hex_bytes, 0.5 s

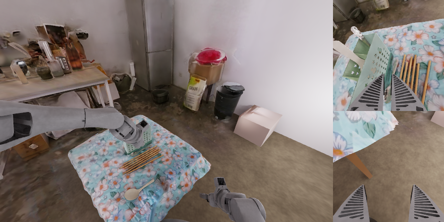R 263 845 396, 1 86 51, 100 0 -3, 119. L -159 617 594, 3 83 55, 76 34 -55, 18. Base. Camera 721, 0 54 84, 100 0 0

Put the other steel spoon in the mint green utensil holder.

80080080080080080001B7BB85C8C0767656907D7B800800800
